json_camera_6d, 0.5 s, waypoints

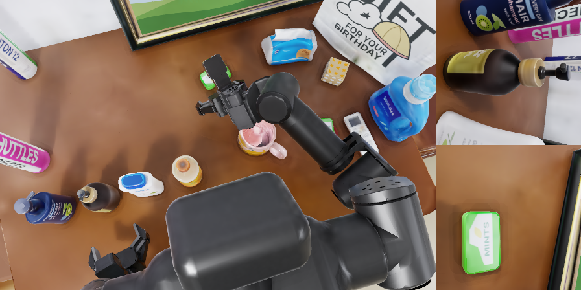R -3 -143 1064, -27 -27 92, 86 -51 10, 107. L -258 220 934, -43 -63 65, 87 -49 10, 107. Camera 1060, 0 -21 -98
{"right": {"position": [-0.003, -0.143, 1.064], "rotation": [-0.440, -0.817, -0.373, 0.855, -0.508, 0.103], "gripper": 0.107}, "left": {"position": [-0.258, 0.220, 0.934], "rotation": [-0.253, -0.602, -0.758, 0.867, -0.488, 0.097], "gripper": 0.107}}

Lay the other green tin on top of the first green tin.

{"right": {"position": [-0.003, -0.200, 1.104], "rotation": [-0.437, -0.818, -0.375, 0.857, -0.505, 0.103], "gripper": 0.106}, "left": {"position": [-0.258, 0.220, 0.934], "rotation": [-0.254, -0.600, -0.758, 0.866, -0.490, 0.097], "gripper": 0.107}}
